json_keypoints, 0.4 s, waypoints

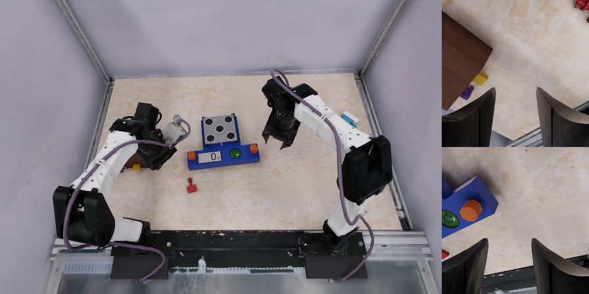R 305 -138 154, 20 -2 -98, -43 -90 -7, 47. L 252 270 130, 23 -12 -97, -77 -63 -10, 46. Camera -169 10 967, 49 4 -87, 0 -100 -4
{"right": {"points": [280.7, -135.0, 271.1, 319.2, -107.3, 155.9, 290.5, -167.9, 151.3]}, "left": {"points": [225.1, 284.4, 246.0, 226.8, 248.5, 126.9, 277.5, 290.5, 133.3]}}

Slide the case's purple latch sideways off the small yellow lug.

{"right": {"points": [309.9, -82.3, 255.8, 342.3, -68.9, 136.1, 291.0, -113.3, 136.5]}, "left": {"points": [185.6, 384.6, 205.0, 237.1, 339.6, 101.0, 258.4, 402.1, 105.6]}}
